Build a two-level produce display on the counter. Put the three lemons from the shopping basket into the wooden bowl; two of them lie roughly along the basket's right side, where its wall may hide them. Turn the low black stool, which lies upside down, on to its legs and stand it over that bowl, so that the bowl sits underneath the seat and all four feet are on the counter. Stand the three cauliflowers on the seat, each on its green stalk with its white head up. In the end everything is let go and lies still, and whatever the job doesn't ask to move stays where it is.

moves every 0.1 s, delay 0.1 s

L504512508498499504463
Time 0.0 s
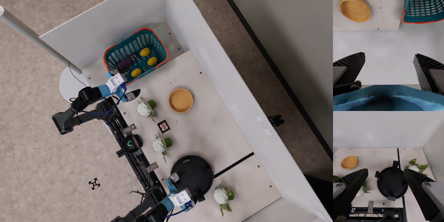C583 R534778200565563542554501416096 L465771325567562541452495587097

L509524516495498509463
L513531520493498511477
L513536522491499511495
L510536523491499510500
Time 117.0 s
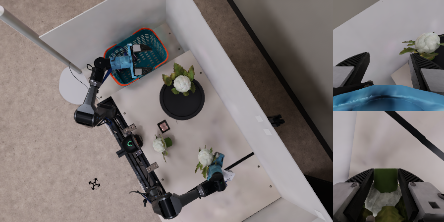C583 R571822227510593534461535415057 L486771353596521520508549413077

R479470537514507504490
R484474529511505503490
R484473529511505503490
R482471531512506504490
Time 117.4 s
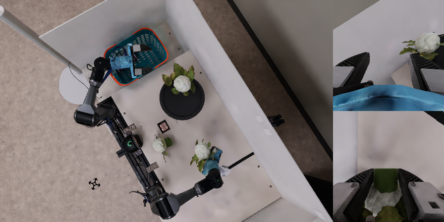C583 R565818236507590542452540422057 L486771353596521520508549413077

R479467535514507505490
R484472528512505503490
R484471528512505503490
R481469530512506504490
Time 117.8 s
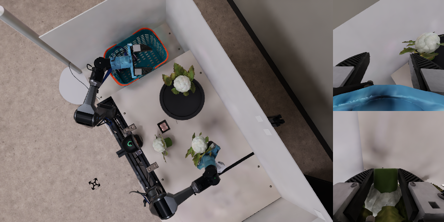C583 R559813244504586551443543430057 L486771353596521520508549413077

R479466533514507506490
R475463536515508507490
R475462536515508508490
R475463534515507508490
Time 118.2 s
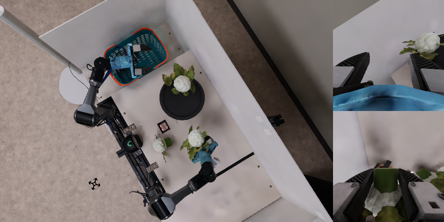C583 R552806254501580559433544441057 L486771353596521520508549413077

R475464534515507509490
R475463534515507509490
R476465533514507509490
R475466533514507509490
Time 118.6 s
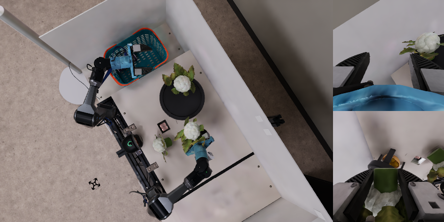C583 R545800264497573568423542452057 L486771353596521520508549413077

R474467535514507510490
R476468533514506510490
R476470534514506511490
R476472536514506512490
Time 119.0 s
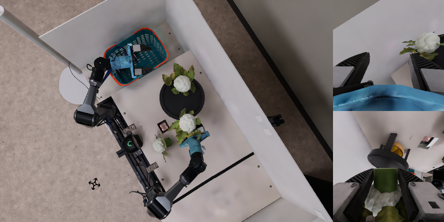C583 R537795274494565576414535463057 L486771353596521520508549413077

R478474534513506512490
R478479536512506513490
R477484538511506514490
R479487536510506514490
